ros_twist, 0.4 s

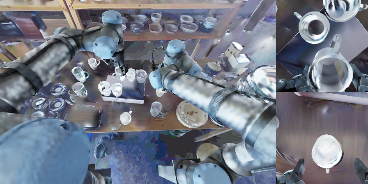R 518 -206 128, 1 0 -100, 100 2 1, 81. L 558 72 229, 0 0 -100, 77 64 0, 64. Camera 69 -3 763, 53 -4 -85, -4 -100 2

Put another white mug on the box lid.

right_twist: {linear: {x: 0.001, y: 0.000, z: -0.102}, angular: {x: 0.00, y: 0.00, z: 0.00}}
right_gripper: {position: 0.081}
left_twist: {linear: {x: 0.001, y: 0.000, z: -0.166}, angular: {x: 0.00, y: 0.00, z: 0.00}}
left_gripper: {position: 0.024}
